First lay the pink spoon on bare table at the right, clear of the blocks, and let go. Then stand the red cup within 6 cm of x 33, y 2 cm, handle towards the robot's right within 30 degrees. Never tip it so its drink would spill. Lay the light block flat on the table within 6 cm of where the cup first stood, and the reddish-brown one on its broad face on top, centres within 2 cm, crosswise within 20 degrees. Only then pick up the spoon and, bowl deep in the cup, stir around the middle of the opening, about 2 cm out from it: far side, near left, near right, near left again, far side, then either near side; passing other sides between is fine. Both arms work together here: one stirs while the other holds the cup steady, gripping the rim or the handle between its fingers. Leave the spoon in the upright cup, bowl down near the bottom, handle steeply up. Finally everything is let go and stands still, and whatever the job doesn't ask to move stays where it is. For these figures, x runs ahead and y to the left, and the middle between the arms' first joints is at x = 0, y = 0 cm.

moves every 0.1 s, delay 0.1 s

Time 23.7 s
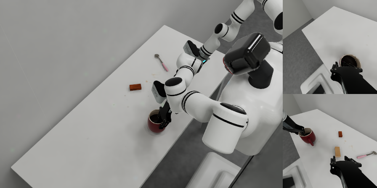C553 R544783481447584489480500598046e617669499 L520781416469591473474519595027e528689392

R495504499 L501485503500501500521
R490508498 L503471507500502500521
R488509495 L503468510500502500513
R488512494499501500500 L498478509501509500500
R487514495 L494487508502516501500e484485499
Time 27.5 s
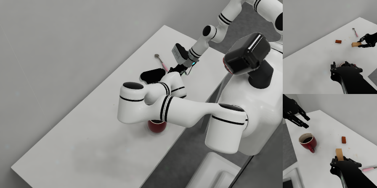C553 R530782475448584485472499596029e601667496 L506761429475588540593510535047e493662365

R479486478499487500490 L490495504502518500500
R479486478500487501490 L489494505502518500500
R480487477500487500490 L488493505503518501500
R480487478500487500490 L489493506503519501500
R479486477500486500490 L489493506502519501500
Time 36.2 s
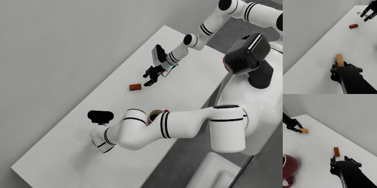C553 R504785483440580502492492599046e586676486 L456793411487584552599514503030e494680356

R500501498 L502500501
hold
hold
hold
hold
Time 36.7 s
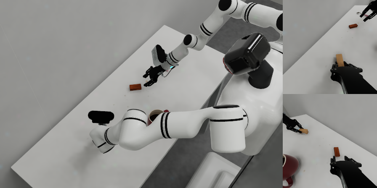C553 R504786483440580502493493599046e586676486 L456794411487584552599513503030e495681356

hold
hold
hold
L500500500500500500519
L500500500500500500519
L500500500500500500516
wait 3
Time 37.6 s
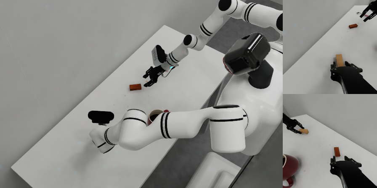C553 R504786482440580501493493599046e585677486 L456794411487584552599513503047e494679355

hold
R491504500 L501486496
R482509500 L502471492
R477510497 L497462489
R486507494 L494476492
R490516495 L495491497
R492525499
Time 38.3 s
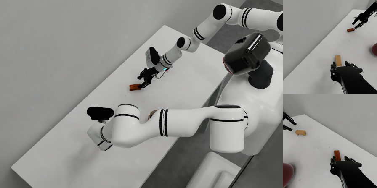C553 R497789483439580502493492599046e580681479 L457783408487584553599513503047e490668351

R496523496
R500512491499499500460
R501503496499500500460
R500500501500500500466
R500500502500500500473
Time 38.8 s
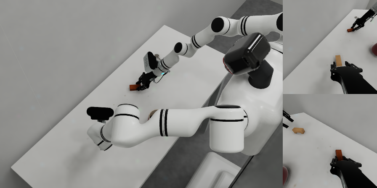C553 R495796482439580501493493600028e580689473 L457783409487584553599513503047e490667351

R501500501500500500473
R501501500500499500473
R501492499
R501485497
R499482499
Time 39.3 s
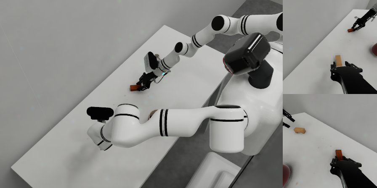C553 R496795480440580500492494600028e580688474 L457783409487584552599513503047e490667351

R498484504
R499488501
R499490501
R499491502
R499491502
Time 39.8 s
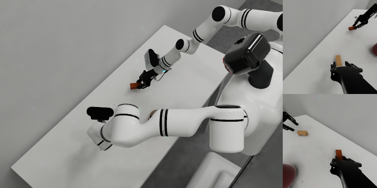C553 R496789479440580500492494600028e579681479 L457783409487584552599513503047e490667351

R499492502
R499492501
R499494501
R499497503
R500499503
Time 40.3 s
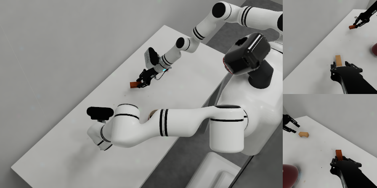C553 R496786479439580500492494600028e579677480 L457783409487584552599513503047e490667351

R500499503
R500499502
R499499502
hold
hold
hold
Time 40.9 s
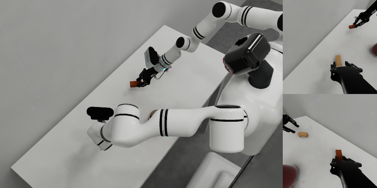C553 R496786480439579501493493600028e579677480 L457783409487584552599513503047e490667351

hold
R502493490500493500490 L511493508500505499500
R503487481500486500490 L521485516500510498500
R502487485500488500490 L518484516500510498500
R502486487500488500490 L517484516500510498500
R503485481500485500490 L522482518500512498500
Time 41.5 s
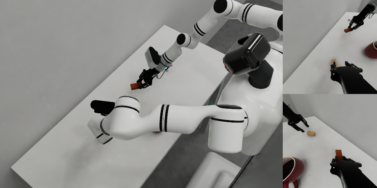C553 R497782473440580491477494597028e580674482 L464778413495585553599510492047e490663355

R501487484500488500490 L519484517500511498500
R501487485500488500490 L518485515500511499500
R503485481501485501490 L522483517500512499500
R502487485500488501490 L521485516500510498500
R502487484500487500490 L518485516500510498500
